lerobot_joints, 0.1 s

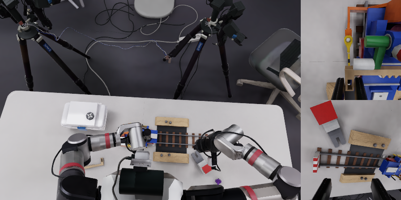R joints -28 -86 39 -119 98 -55 -65, 262 -278 194, 1 27 -96, -21 94 26, 60. L joints -58 29 -67 -94 44 82 -72, 270 49 90, 0 1 -100, 100 -4 0, 14. Camera 46 -34 1358, 37 2 -93, 5 -100 -1
{"right_j1.pos": -28.3, "right_j2.pos": -85.8, "right_j3.pos": 38.7, "right_j4.pos": -118.9, "right_j5.pos": 98.3, "right_j6.pos": -54.8, "right_j7.pos": -65.1, "right_grip.pos": 70, "left_j1.pos": -58.0, "left_j2.pos": 29.3, "left_j3.pos": -66.7, "left_j4.pos": -93.9, "left_j5.pos": 43.6, "left_j6.pos": 81.6, "left_j7.pos": -72.3, "left_grip.pos": 16}

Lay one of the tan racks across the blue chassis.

{"right_j1.pos": -28.3, "right_j2.pos": -85.8, "right_j3.pos": 38.7, "right_j4.pos": -118.9, "right_j5.pos": 98.3, "right_j6.pos": -54.8, "right_j7.pos": -65.1, "right_grip.pos": 70, "left_j1.pos": -57.8, "left_j2.pos": 29.1, "left_j3.pos": -66.8, "left_j4.pos": -93.3, "left_j5.pos": 43.5, "left_j6.pos": 81.2, "left_j7.pos": -72.1, "left_grip.pos": 0}
